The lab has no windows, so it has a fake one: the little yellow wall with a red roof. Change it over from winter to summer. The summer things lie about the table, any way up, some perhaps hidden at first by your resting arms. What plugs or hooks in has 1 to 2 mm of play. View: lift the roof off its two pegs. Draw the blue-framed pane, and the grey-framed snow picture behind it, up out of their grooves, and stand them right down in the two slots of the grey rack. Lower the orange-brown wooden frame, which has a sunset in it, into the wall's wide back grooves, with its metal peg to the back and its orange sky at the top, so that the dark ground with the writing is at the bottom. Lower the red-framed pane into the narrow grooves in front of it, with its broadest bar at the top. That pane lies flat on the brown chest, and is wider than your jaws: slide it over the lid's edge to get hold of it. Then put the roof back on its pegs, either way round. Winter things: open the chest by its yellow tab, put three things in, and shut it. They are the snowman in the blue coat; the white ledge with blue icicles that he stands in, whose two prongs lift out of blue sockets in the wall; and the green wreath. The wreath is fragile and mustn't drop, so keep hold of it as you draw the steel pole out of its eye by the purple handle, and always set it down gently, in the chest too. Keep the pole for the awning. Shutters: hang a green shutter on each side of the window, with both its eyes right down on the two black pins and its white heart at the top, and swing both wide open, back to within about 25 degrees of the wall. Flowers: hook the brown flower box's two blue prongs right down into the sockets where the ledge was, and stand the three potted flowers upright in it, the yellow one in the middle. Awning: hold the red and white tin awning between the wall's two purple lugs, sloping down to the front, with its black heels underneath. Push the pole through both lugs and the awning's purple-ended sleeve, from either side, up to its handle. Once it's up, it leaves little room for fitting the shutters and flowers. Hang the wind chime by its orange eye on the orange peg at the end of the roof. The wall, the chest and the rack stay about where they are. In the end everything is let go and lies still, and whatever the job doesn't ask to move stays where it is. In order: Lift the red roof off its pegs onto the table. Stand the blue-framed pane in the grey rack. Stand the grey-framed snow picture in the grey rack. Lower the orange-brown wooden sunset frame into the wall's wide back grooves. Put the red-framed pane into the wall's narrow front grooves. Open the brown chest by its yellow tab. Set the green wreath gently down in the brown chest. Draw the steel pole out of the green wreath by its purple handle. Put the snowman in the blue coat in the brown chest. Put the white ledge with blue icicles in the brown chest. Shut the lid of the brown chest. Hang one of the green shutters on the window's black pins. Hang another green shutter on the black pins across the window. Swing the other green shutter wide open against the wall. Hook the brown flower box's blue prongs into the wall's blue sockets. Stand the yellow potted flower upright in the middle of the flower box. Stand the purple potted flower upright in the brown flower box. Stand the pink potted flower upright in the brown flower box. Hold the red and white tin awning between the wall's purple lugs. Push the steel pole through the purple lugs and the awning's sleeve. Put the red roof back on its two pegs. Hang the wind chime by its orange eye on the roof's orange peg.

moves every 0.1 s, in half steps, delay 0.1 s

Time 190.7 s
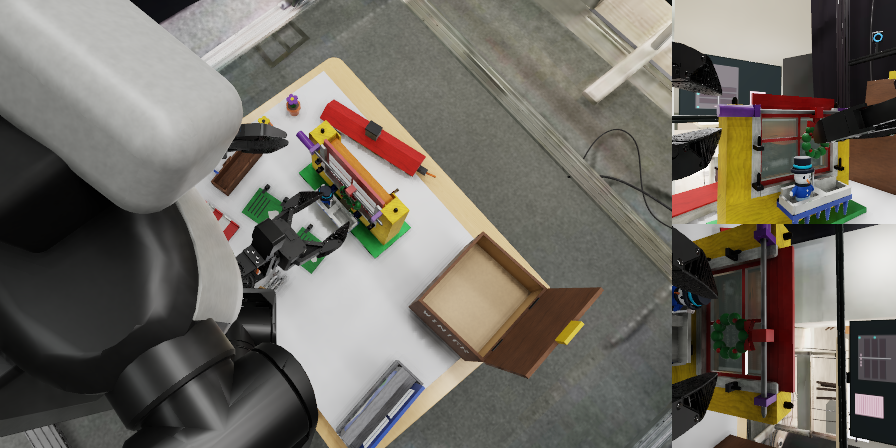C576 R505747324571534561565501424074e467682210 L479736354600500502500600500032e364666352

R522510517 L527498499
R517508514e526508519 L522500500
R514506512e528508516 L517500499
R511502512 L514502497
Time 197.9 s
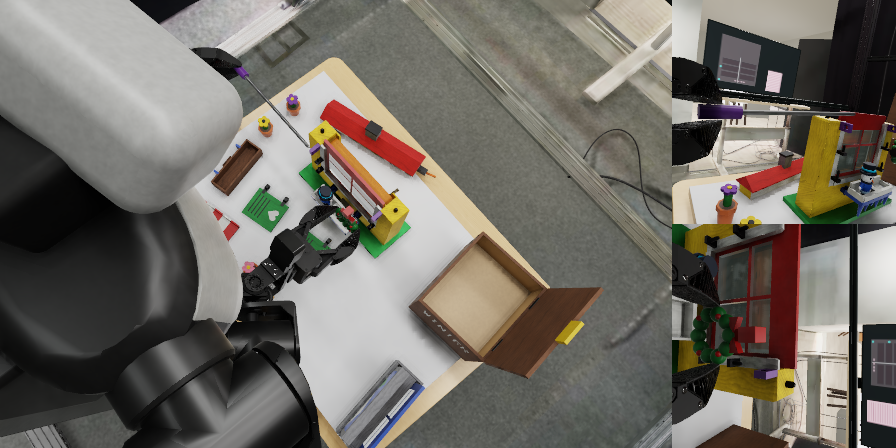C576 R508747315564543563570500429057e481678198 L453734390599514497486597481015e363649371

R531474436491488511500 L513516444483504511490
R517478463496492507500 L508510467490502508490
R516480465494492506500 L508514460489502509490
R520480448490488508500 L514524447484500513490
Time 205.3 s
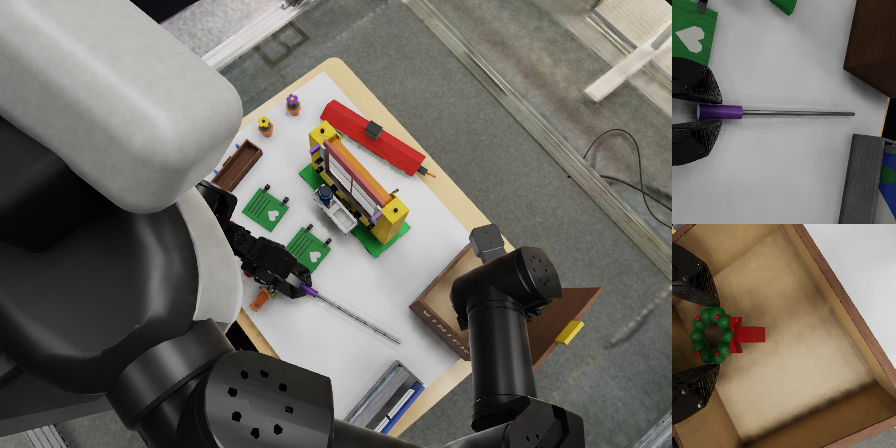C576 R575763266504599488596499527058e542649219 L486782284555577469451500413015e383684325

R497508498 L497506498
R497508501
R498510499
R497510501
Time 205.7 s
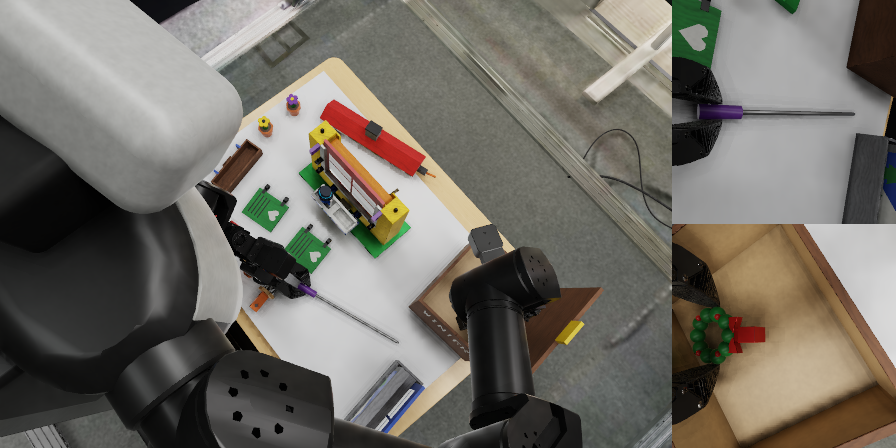C576 R575764267504599488596499527058e542649220 L485783284555577469451500413015e383684325

R497508498
R497510498
R498508496
R496504495
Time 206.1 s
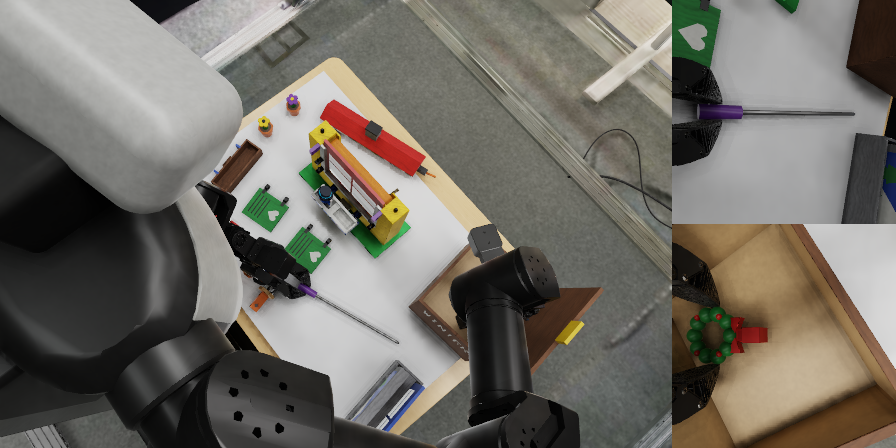C576 R575765267504599488596499527058e542650220 L486783284555577469451500413015e383684325

R496504495
R496504495
R496502495
R496502495
R496502495
R496502495
R496502495
R496502495
R498502496
R498502496
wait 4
R498502499500500500518 L500500500500500500514
R498502499500500500518 L500500500500500500507
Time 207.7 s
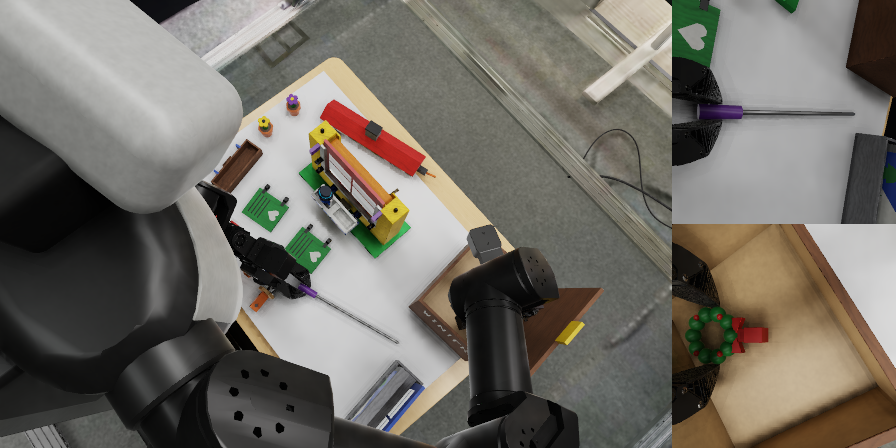C576 R575766266504599488596499527061e541650220 L486783283555577469451499413017e383684325

R502500501500500500514
R505498503501500498506
R502498504
R501498503
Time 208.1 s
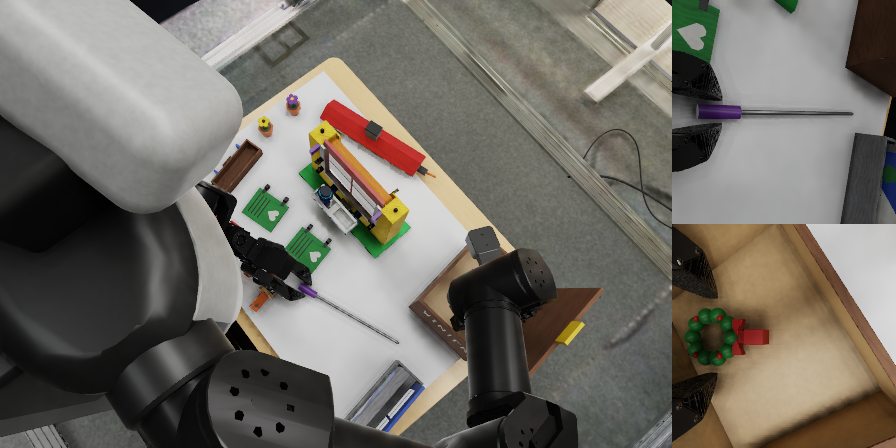C576 R575766266504599487596499527075e541650220 L486783283555577469451499413022e383684325

R501498503
R501498503
R501498503
R501498503
R501498503
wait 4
R501474506 L499476502
R500448507 L499454502
R502432508504502501478 L499450504
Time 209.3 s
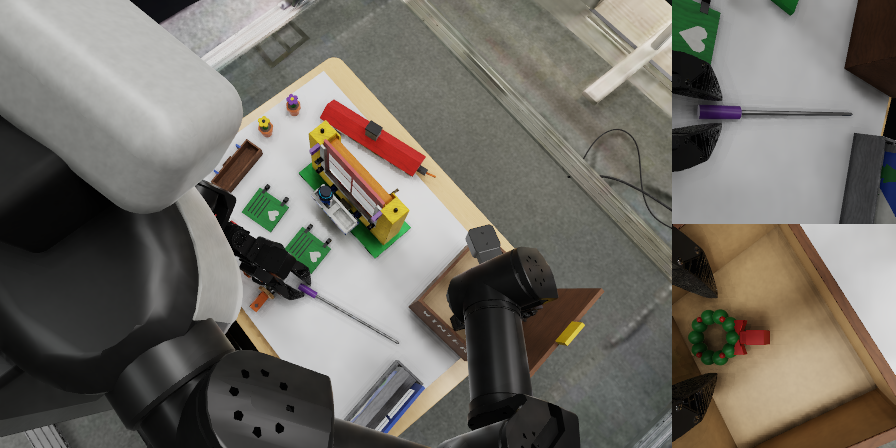C576 R574761266504599487596500526075e542648218 L486778284555578469451499413022e381683326

R503426509510502499478 L496458509
R509432511511502498483 L495468511
R503434514514506497493 L484470531
R497430515518508498500 L473470552
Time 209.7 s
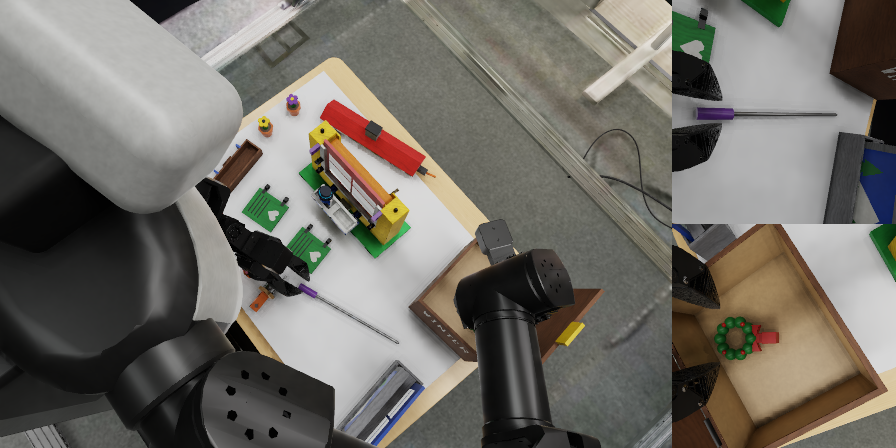C576 R573748268503600494597498523054e543642211 L484771286555577468451499413022e377681328

R501456510514504497500 L480484544
R488482511511504498500 L482482541
R469492518514506500500 L472472549
R469490521516508498500 L469472561
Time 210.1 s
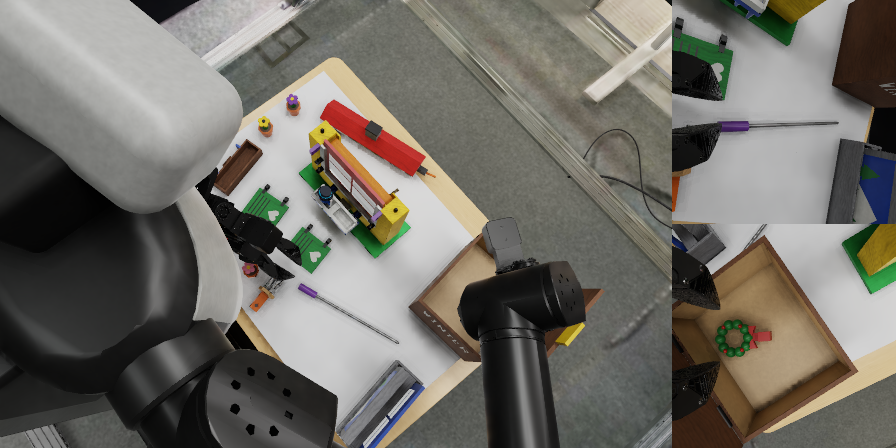C576 R571741271504600505598495519053e542640204 L479766295555577468451499413022e371677335

R461498527518510498500 L470472559
R445508535523510498500 L470470559
R442512533522510500500 L472470560
R442512533522510500500e464534471 L471470562
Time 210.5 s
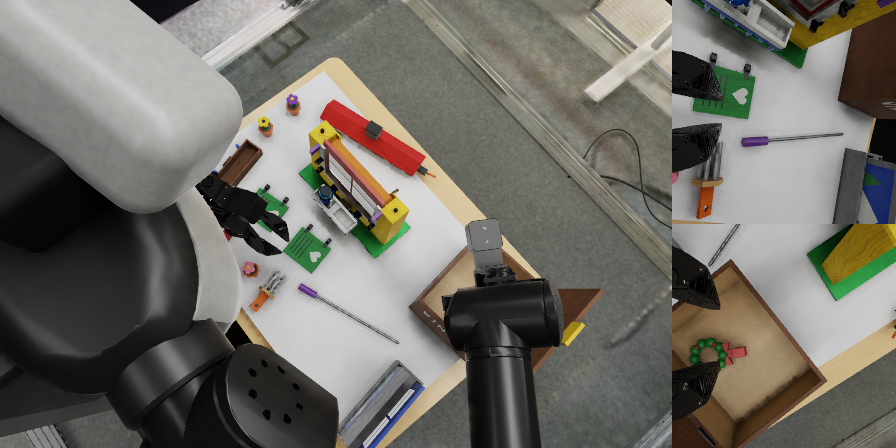C576 R561742277507598519599491510053e537643198 L473760307555577468451499413022e364671342

R442512536523510498500e460534471 L471470562
R435514536522510500500 L472470560
R436514534522510500500 L472470560
R437514537523510498500 L469470561
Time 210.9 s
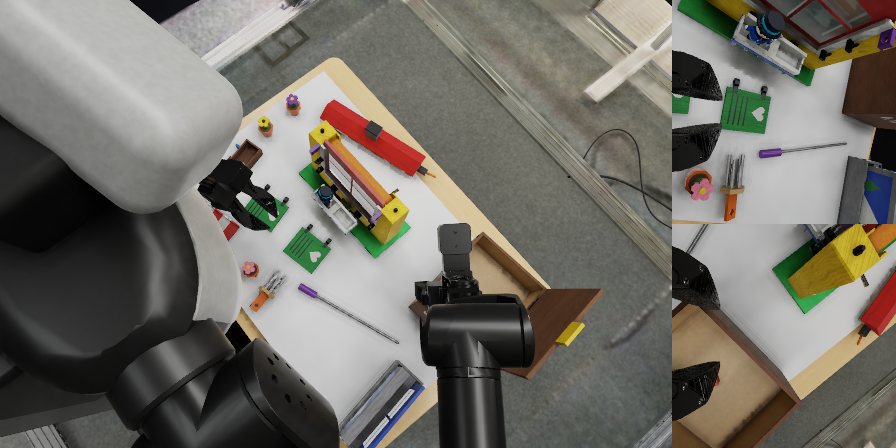C576 R550744285511593535599488501053e530648192 L467754318555577468451499413022e358662350

R436516534522510500500 L469472561
R433514535521510502500 L470470559
R435514533522510500500 L471470562e476450525
R436514534522510500500 L472470560e477450523
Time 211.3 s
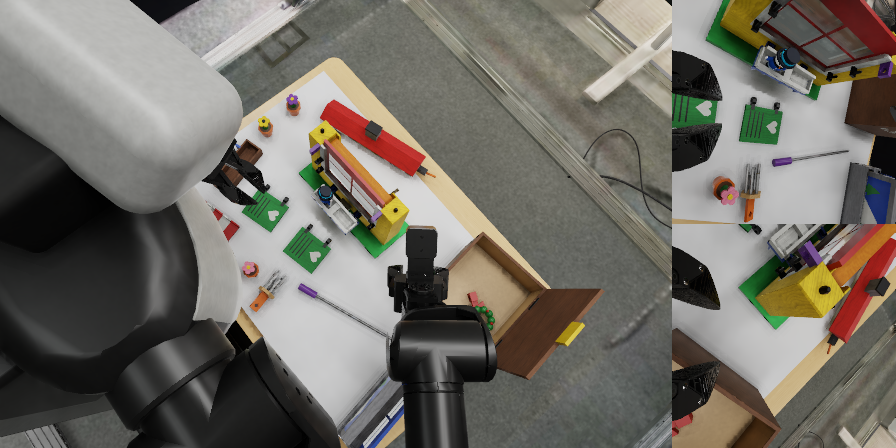C576 R538746293516586549599487491053e522653188 L461748330555577468451499413022e353653356

R436518532522510500500 L474476553
R432516534523510501500e441536487 L478478543
R432520527521510502500e439538491 L480482537
R438518528519512501500 L490488522
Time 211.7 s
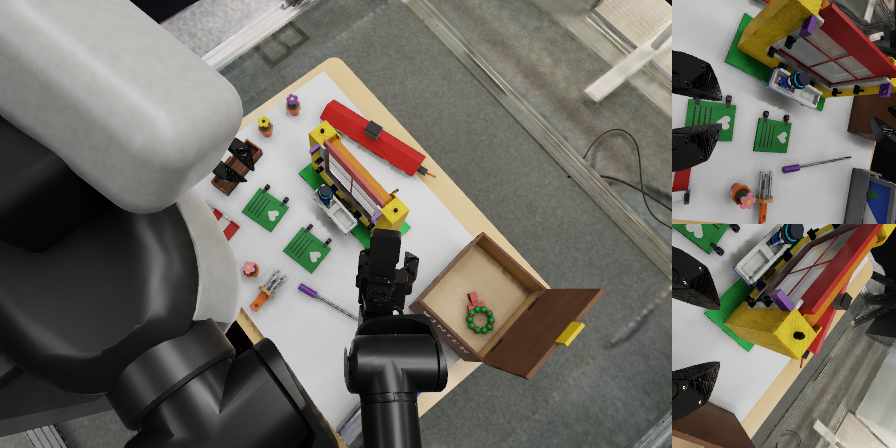C576 R526747301520576562598489482053e512659186 L457744339555577468451499413022e350645360

R437520530519512501500 L496496509
R434518530521510502500
R435520529521510502500
R434520530520512499500
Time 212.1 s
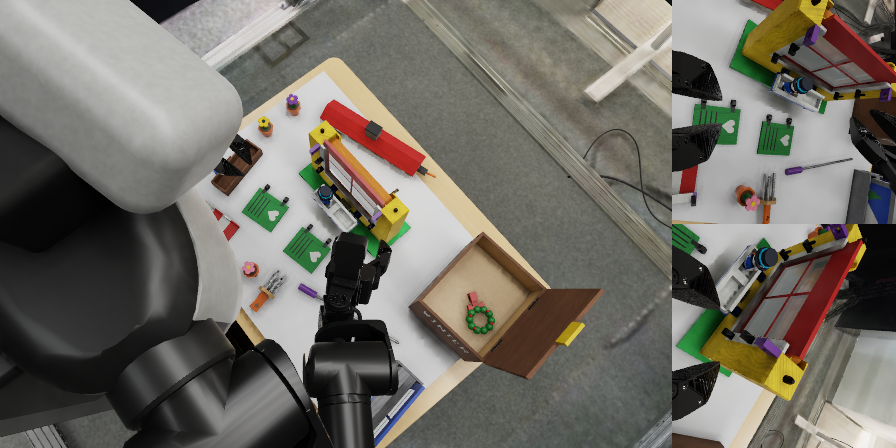C576 R515749309526565572596491473053e501666186 L456743340555577469451500413022e350643361

R435522529519512501500
R435520529519510501500
R445520525517510499500
R447518522514508500500e440526522
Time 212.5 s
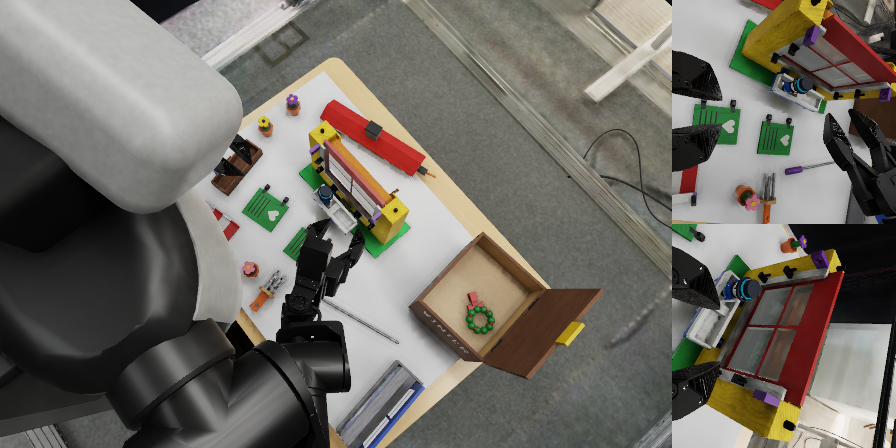C576 R503751316533553578593495464053e489672190 L456743340555577469451500413022e350643361

R459516518512506501500e448520521
R476512508506504502500
R482510505504502501500
R481504511507504500500
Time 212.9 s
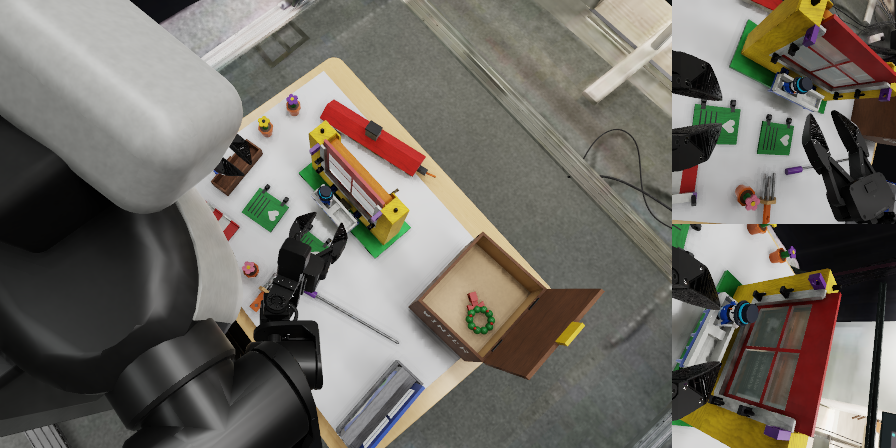C576 R498753319535547581592498461053e482676193 L456743340555577469451500413022e350643361

R478506512504504501500
R481506507504502501500
R486504507506502499500
R484508506
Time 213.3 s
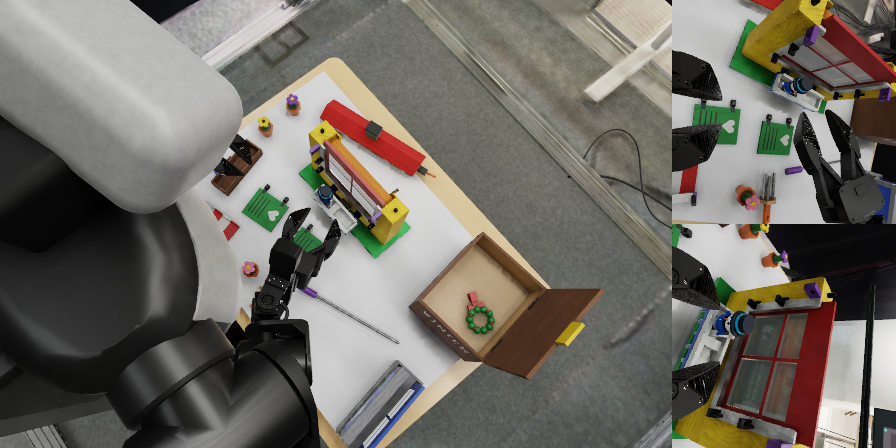C576 R494754321537544582591499459053e479677196 L456743340555577469451500413022e350643361

R486506507504502501500
R487502508506504499500
R491504503
R495502504
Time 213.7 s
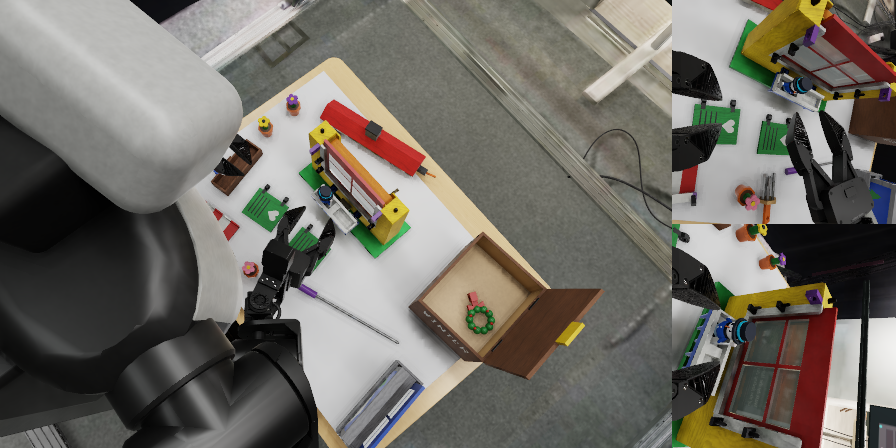C576 R492754322538542582591500458053e476678198 L456743340555577469451500413022e350643361

hold
hold
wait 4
R508506520499498502500
R516514534
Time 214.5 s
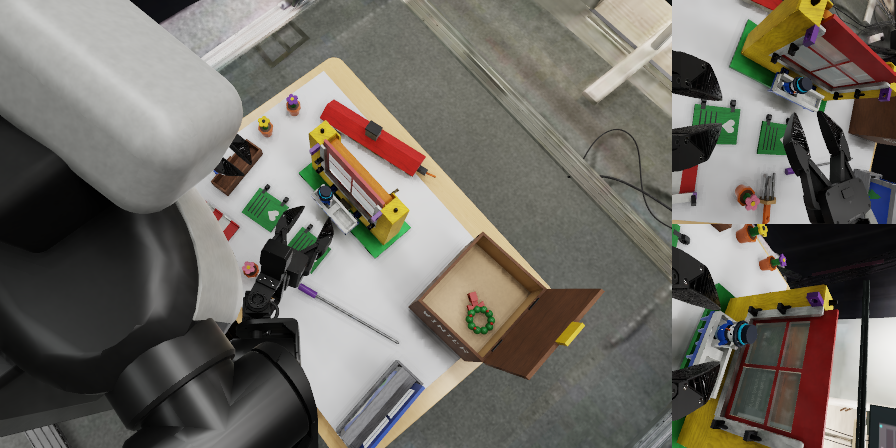C576 R492756323538543582591500458053e476679199 L456743340555577469451500413022e350643361

R522512539498500499500
R519512529
R515508524
R513510521
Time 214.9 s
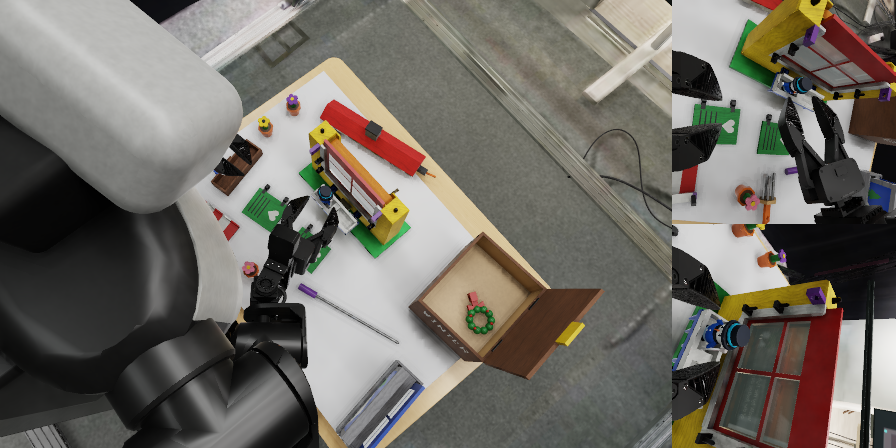C576 R494758329538543582591500458053e477681204 L456743340555577469451500413022e350643361

R511508517
R510504514
R509504511
R509504511
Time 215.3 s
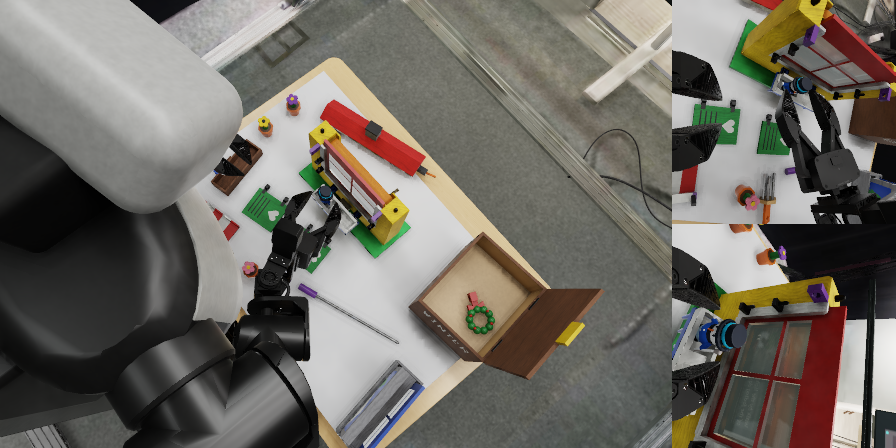C576 R496759332538543582591499458053e477683207 L456743340555577469451500413022e350643361

R509504511
R509504511
R507502507500500500494
R505500503500500500494
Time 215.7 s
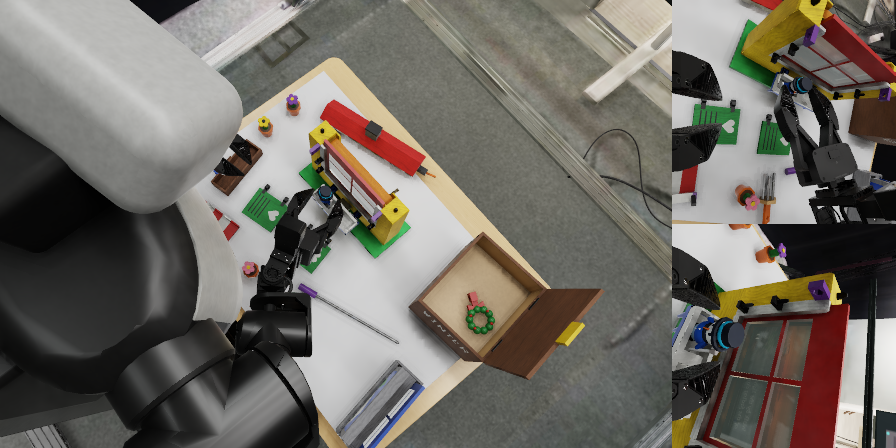C576 R497760333538543582591499458052e477683209 L456743340555577469451500413022e350643361

R503498502500500500492
R503498502500500500495
R503498502
R503498502
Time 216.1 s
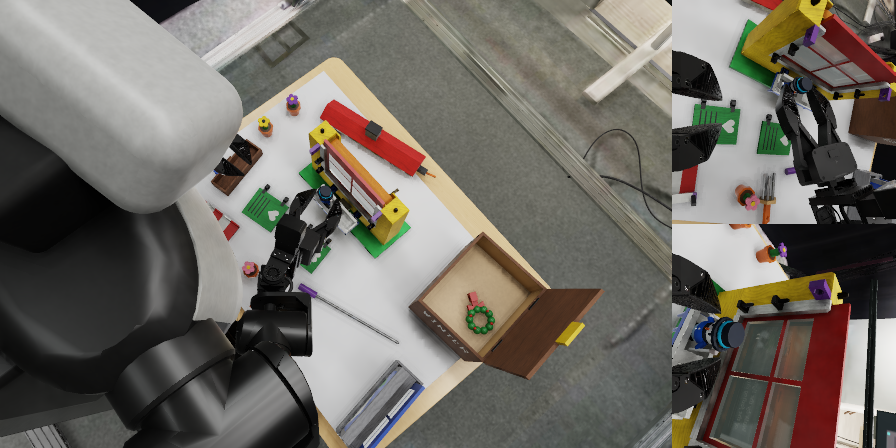C576 R497761333538544582591499458045e477683209 L456743340555577469451500413022e350643361

R505498503
R503498502
R503498502500500500494
R503498502500500500494
R503496502502500501488
R503496502503500499488
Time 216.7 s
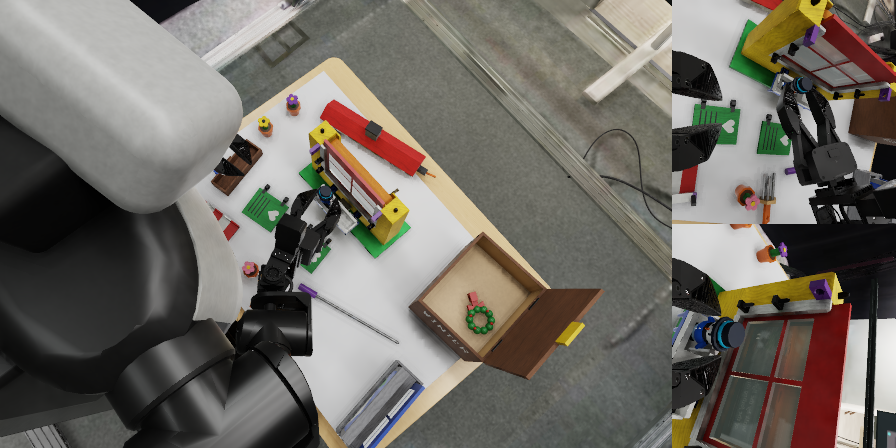C576 R496761333538544582591500458038e477683209 L456743340555577469451500413022e350643361

R503498502501500498488
R503500502498500499488
R503500502500500500494
R504500501500500500494
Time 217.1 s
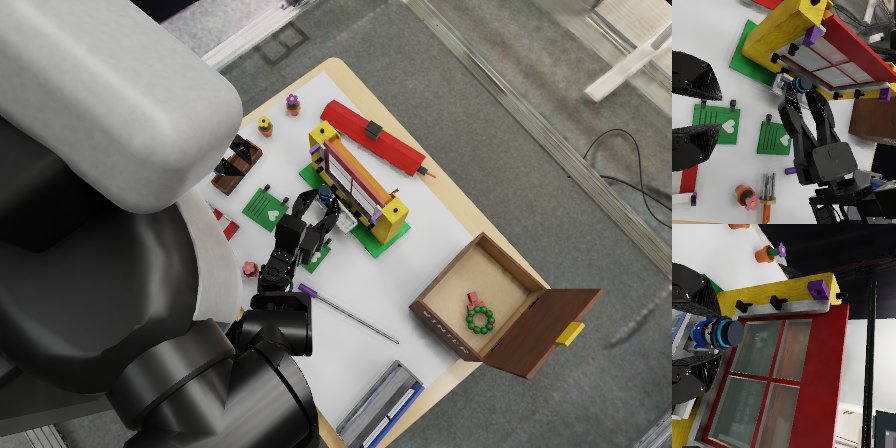C576 R497760333538543582591499458036e477683209 L456743340555577469451500413022e350643361

R504500501500500500494
R503500502500500500504
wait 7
R500478500
R500454500
R488444489
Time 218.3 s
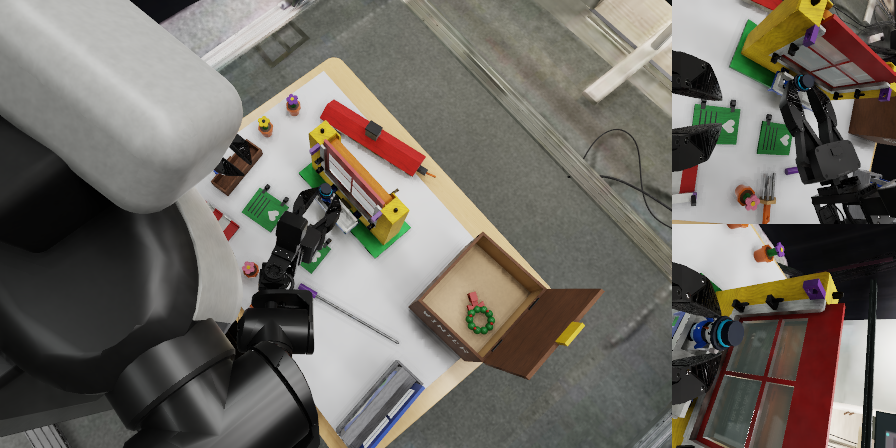C576 R498756334538543582591499458036e478682207 L456743340555577469451500413022e350643361

R476454479
R482470466497498505500
R491474460493496510500
R514478450488494514500
